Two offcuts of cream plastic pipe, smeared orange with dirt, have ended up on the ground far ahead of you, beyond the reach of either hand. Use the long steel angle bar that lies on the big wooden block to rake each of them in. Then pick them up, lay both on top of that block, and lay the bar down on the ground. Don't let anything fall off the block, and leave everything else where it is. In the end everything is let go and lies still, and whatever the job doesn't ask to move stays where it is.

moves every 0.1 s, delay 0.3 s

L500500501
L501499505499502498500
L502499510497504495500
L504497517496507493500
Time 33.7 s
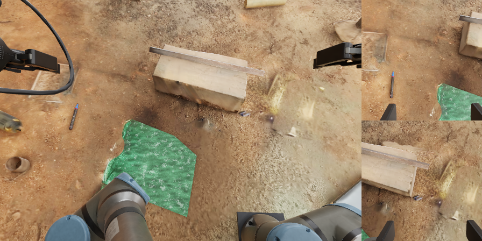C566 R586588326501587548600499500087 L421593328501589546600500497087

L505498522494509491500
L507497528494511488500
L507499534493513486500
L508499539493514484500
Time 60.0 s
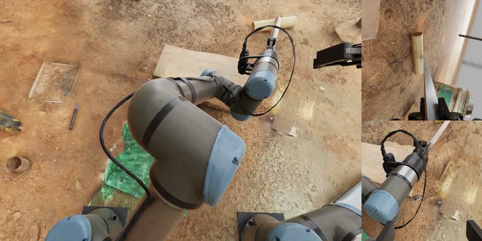C566 R586588326501587548600499500087 L590648399538536585491410542017

L500492493
L500487496501500500490
L500485498
L500484499
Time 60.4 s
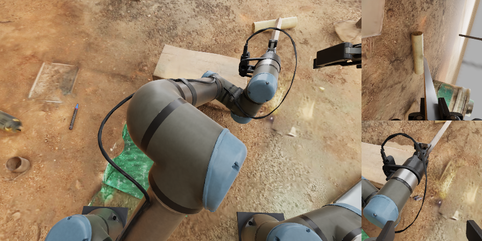C566 R586588326501587548600499500087 L591647396538536585491410542017

L500481500502500500490
L500486500
L500491500
L500495500
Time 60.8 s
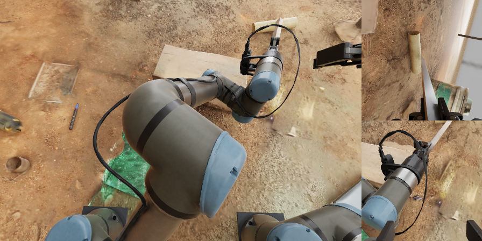C566 R586588326501587548600499500087 L591643396538536585492410542016

L500495500
L500497500
hold
hold
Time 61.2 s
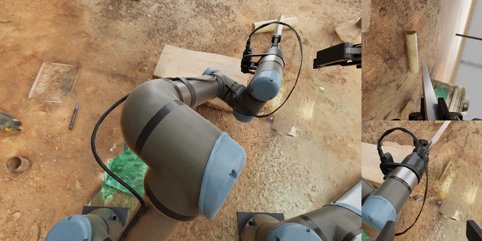C566 R586588326501587548600499500087 L591641396538535586492409541016

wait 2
L503503506
L510512523500497500490
L517525542500495501490
L519537553500492502490
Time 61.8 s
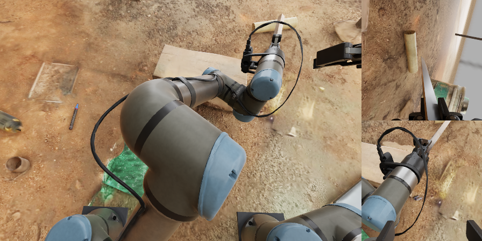C566 R586588326501587548600499500087 L591640396538535586492409540016

L517538548500493502490
L510530534500495501490
L504518515
L500508504
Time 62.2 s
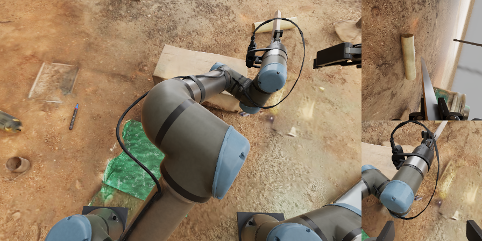C566 R586588326501587548600499500087 L596646408534534588490408539016

L500505500
L500505500
L500504500
L500502500
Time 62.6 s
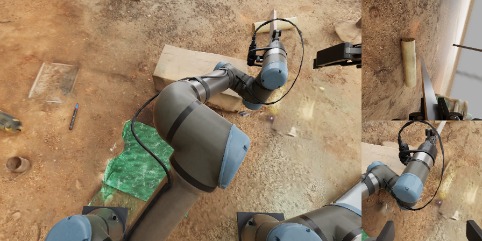C566 R586588326501587548600499500087 L599652416530534589489408538016

hold
hold
hold
hold
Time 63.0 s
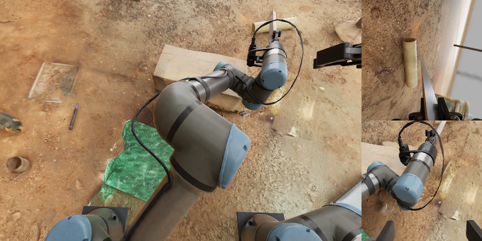C566 R586588326501587548600499500087 L599653416530534589489408539016

hold
L500506499
L500511498
L500515497
L500515497
L501514496
L501511494
L501508490
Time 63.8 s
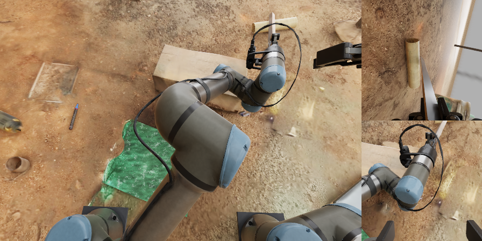C566 R586588326501587548600499500087 L599656416530534589489408539016

L501504486
L502500484
L502496484
L502496485
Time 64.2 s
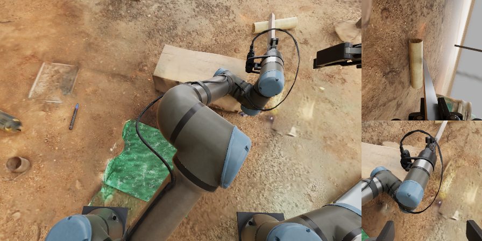C566 R586588326501587548600499500087 L599660413529534589489408538017

L502496485
L502496485
L502496484
L502496484
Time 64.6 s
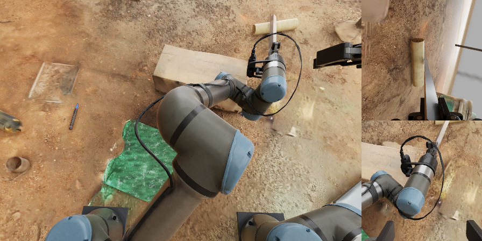C566 R586588326501587548600499500087 L599660408529534589489408539017

L502496484
L502496485
L502496484
L501496484
